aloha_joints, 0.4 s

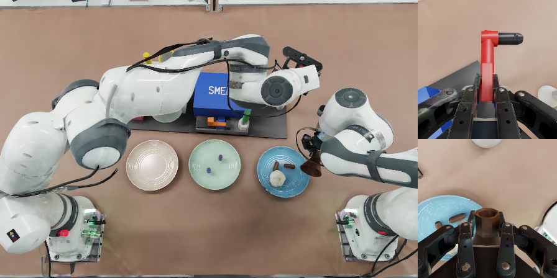R joints 24 -27 21 -171 13 136 63, 193 -349 104, -14 -10 -99, -48 -86 16, 34. L joints -54 48 -18 -69 57 144 -65, 428 -255 224, 55 -37 -75, -56 -83 0, 14. Camera -81 26 1034, 34 1 -94, 0 -100 -1
[-0.936, 0.832, -0.319, -1.209, 0.993, 2.506, -1.137, 0.17, 0.411, -0.474, 0.371, -2.988, 0.235, 2.378, 1.105, 0.40]

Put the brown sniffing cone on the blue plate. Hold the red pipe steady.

[-0.936, 0.832, -0.319, -1.209, 0.993, 2.506, -1.137, 0.00, 0.437, -0.254, 0.441, -2.942, 0.277, 2.542, 1.188, 0.00]
